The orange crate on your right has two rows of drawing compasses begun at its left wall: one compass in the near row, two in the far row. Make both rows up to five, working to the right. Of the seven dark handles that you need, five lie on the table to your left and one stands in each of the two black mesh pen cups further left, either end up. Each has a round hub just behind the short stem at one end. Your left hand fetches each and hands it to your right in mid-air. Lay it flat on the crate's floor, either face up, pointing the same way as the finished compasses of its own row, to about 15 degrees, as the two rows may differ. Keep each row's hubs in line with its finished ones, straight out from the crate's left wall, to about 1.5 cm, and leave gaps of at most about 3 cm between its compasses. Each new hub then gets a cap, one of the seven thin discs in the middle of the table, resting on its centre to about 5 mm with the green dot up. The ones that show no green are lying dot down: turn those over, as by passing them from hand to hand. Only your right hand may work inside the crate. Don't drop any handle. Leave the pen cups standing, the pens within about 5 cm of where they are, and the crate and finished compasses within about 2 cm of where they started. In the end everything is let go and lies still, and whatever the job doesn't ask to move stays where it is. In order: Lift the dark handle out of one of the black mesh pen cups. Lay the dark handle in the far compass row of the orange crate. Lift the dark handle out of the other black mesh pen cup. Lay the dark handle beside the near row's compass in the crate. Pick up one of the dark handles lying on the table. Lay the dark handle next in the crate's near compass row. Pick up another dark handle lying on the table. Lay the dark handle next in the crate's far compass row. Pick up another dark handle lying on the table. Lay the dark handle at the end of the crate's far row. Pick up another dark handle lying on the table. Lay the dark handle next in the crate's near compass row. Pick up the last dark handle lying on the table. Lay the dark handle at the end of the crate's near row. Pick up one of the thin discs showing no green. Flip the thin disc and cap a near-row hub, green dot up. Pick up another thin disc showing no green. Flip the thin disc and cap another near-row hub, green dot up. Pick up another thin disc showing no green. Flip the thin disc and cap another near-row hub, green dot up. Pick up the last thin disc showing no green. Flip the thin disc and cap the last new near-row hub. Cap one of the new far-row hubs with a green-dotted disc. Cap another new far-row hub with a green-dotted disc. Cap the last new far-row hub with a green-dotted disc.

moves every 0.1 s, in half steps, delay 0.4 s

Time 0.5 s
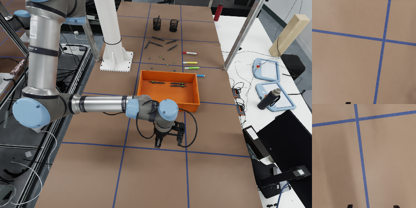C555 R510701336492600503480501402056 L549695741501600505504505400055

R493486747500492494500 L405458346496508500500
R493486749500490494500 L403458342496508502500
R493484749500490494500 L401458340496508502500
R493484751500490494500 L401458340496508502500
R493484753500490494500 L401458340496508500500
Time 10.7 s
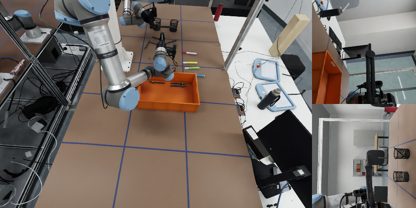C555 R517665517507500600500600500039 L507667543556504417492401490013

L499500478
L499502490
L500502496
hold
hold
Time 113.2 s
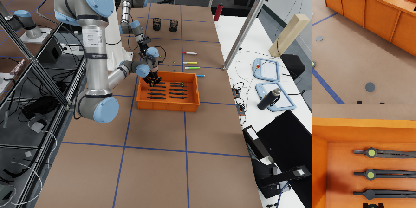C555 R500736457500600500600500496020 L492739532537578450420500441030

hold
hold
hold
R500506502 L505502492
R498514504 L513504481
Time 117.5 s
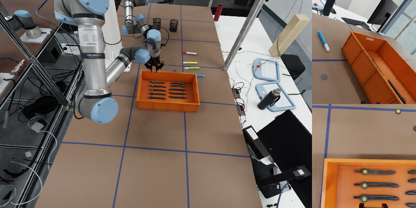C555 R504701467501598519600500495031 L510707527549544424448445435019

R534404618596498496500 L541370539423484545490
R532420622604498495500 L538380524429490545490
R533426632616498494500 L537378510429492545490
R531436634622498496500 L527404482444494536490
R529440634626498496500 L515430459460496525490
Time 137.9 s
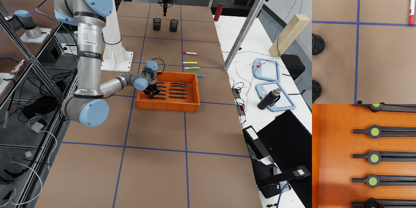C555 R499746439500600500600500496020 L525684625500600500493500400030

hold
R500500502500498500514
R500498500500500500511
R500486500500500500511
R500472500500500500511
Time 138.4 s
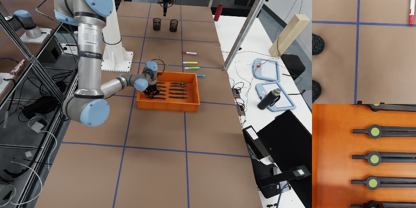C555 R499747439500600500600500496020 L525684625500600500493500400030

R500434500500500500510
R500398498
R500352500
R500314506
R508318554
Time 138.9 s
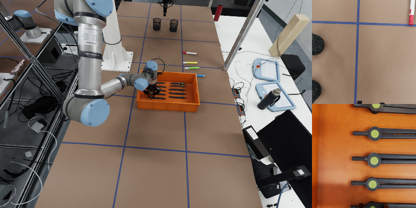C555 R499746440500600500600500496032 L525684625500600500493500400030

R515334599
R524382655
R531426692
R535460718
R536482732
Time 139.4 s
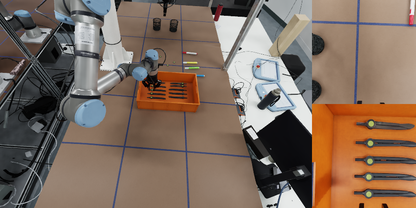C555 R500725442500600500600500496031 L525684625500600500493500400030

R536498736
R536506738
R536520730
R533530724
R532546710
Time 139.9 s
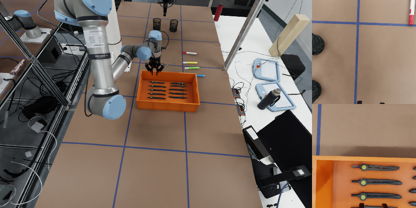C555 R505714471500600500600500496031 L525684625500600500493500400030

R530558700
R529568690
R529574687
R528578683
R528580683
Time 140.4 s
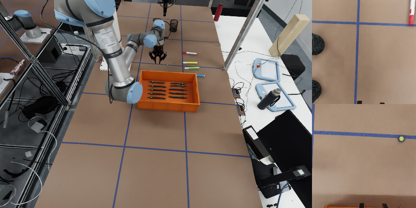C555 R510717505500600500600500496031 L525684625500600500493500400030

R526576673
R525572665
R521558633
R515546605
R511530567
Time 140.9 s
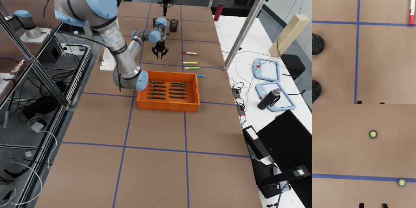C555 R515728533500600500600500496031 L525684625500600500493500400030

R505518540
R503508520
R501504510
R500502504
hold
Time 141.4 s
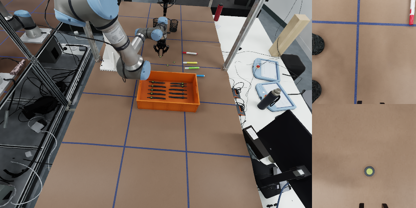C555 R518737553500600500600500496031 L525684625500600500493500400030

hold
R499506508
R499512516
R497528540
R496542560
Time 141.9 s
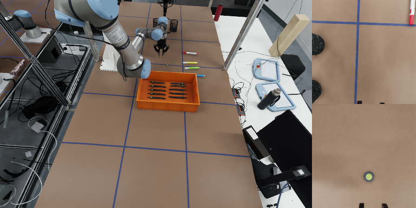C555 R518738554500600500600500496031 L525684625500600500493500400030

R496556560
R496564554
R497558538
R497548522
R499536512
R498526506
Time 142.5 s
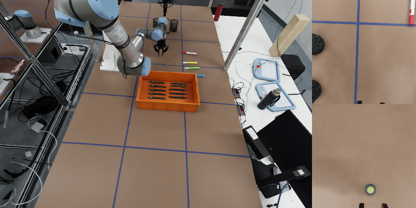C555 R518742560500600500600500496031 L525684625500600500493500400030

R500516502
R500510500
R500506500
hold
hold
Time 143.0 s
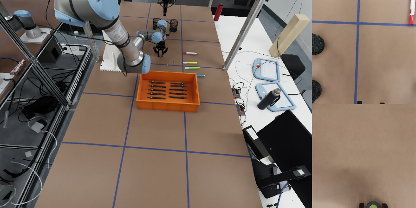C555 R517749564500600500600500496031 L525684625500600500493500400030

hold
R500504498
R500504498
R500504496
R500504496
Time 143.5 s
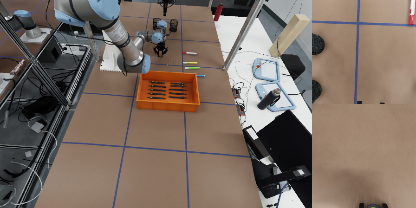C555 R518750564500600500600500496031 L525684625500600500493500400030

R500504496
R498504494
R498504494
R498504494
R498504494
R498500494
R498498494
R498498494
R500498494
R500498496
R500500496
R500500496
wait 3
R502500500500500500470
R502500500500500500470
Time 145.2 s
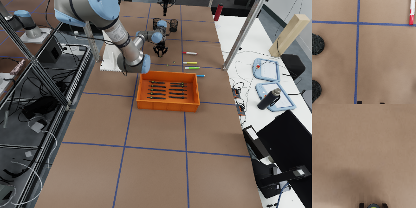C555 R517750564500600500600500496031 L525684625500600500493500400030

R502500500500500500470
hold
R500490500500500500480
R500478500500500500481
R505448488500500500481
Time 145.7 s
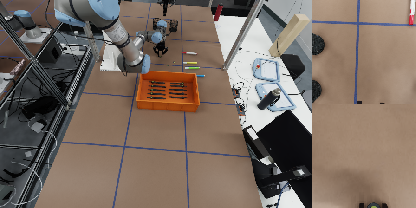C555 R517750564500600500600500496026 L525684625500600500493500400030

R510420477500500500481
R529408432
R547404391
R562408351
R572412325
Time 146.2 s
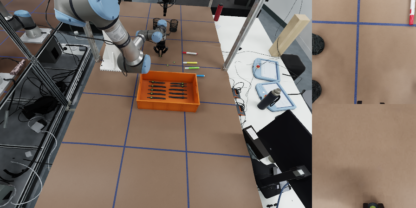C555 R518747563500600500600500496020 L525684625500600500493500400030

R577414310
R581416304
R581416300
R583416300
R583420298
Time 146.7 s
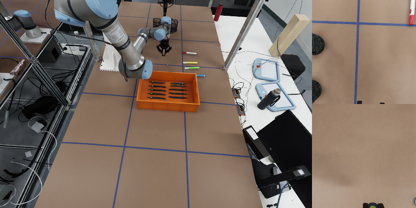C555 R525734547500600500600500496020 L525684625500600500493500400030

R583424298
R584436294
R584446292
R586460290
R588472288
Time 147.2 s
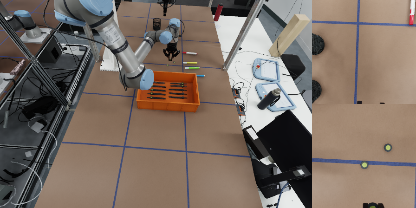C555 R538721517500600500600500496020 L525684625500600500493500400030

R586490292
R586504294
R571552329
R557592362
R536620409
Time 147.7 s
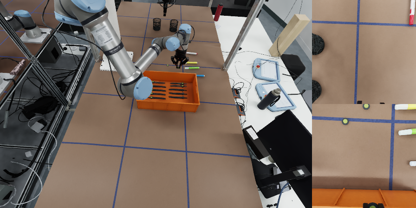C555 R551714485500600499600500496020 L525684625500600500493500400030

R520636445
R510618469
R501600488
R500568494
R498542498
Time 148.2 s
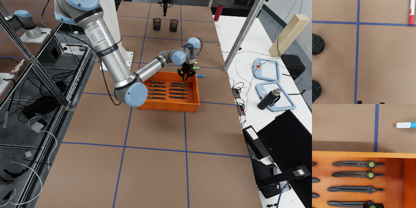C555 R562722461500600500600500496020 L525684625500600500493500400030

R498524500
R498512502
R498506502
R498504502
R498502502
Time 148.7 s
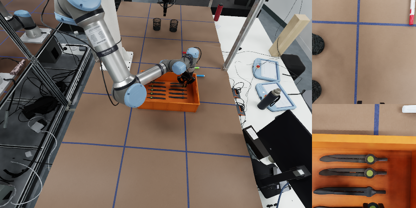C555 R563736458500600500600500496020 L525684625500600500493500400030

hold
hold
hold
hold
R498512506
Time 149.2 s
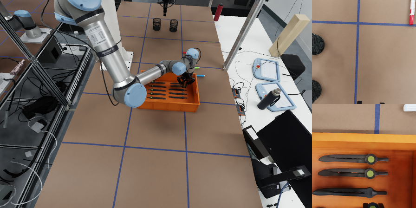C555 R562737458500600500600500496020 L525684625500600500493500400030

R497526510
R497546512
R499564514
R501560512
R501552510
R500536506
R500522504
R500512504
R502504502
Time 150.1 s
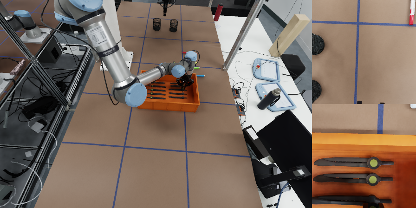C555 R562744460500600500600500496020 L525684625500600500493500400030

hold
hold
hold
R500498500500500500514
R500498500500500500511
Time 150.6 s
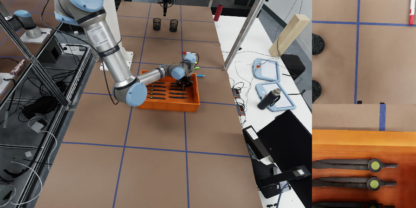C555 R562747460500600500600500496020 L525684625500600500493500400030

R500488500500500500511
R500476500500500500511
R500442500500500500510
R500414498
R500370498
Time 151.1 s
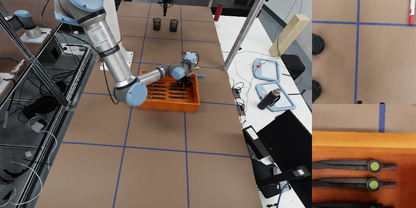C555 R562747460500600500600500496020 L525684625500600500493500400030

R500336496
R494326530
R488324565
R480368620
R473410662
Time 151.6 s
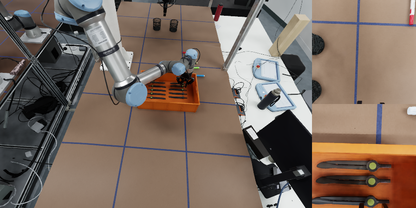C555 R562737461500600500600500496031 L525684625500600500493500400030

R468456687
R464490703
R465520701
R467544695
R468564685
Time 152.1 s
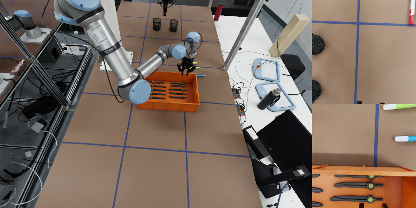C555 R560715473500600500600500496031 L525684625500600500493500400030

R470576674
R471586666
R471592662
R474590650
R475586638
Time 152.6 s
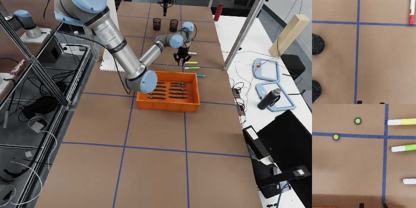C555 R556718503500600500600500496031 L525684625500600500493500400030

R479570610
R484554585
R490536555
R492522533
R495512518
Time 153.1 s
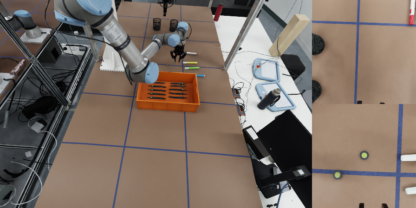C555 R552731526500600500600500496031 L525684625500600500493500400030

R497506508
R498502504
hold
hold
R499506510
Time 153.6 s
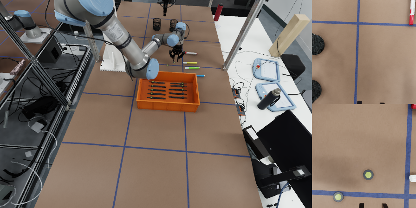C555 R550737534500600500600500496031 L525684625500600500493500400030

R499512518
R497530540
R496544562
R494558563
R496566556
R497558538
R498548524
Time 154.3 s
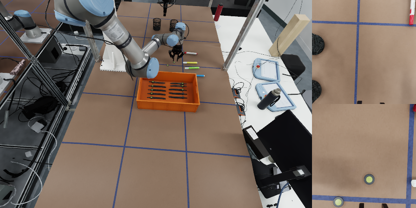C555 R550739537500600500600500496031 L525684625500600500493500400030

R499536512
R498528506
R500518502
R500510500
R500506500
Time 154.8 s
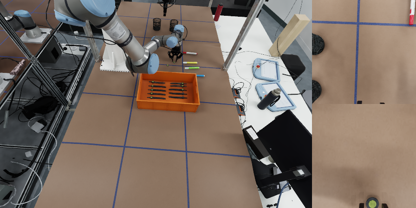C555 R549747545500600500600500496031 L525684625500600500493500400030

hold
hold
R500500500500500500470
R500498500500500500470
R500498500500500500470
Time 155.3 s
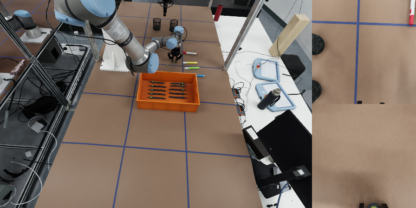C555 R549750545500600500600500496031 L525684625500600500493500400030

hold
R500488500500500500480
R500476500500500500481
R503446488500500500481
R506420474500500500481
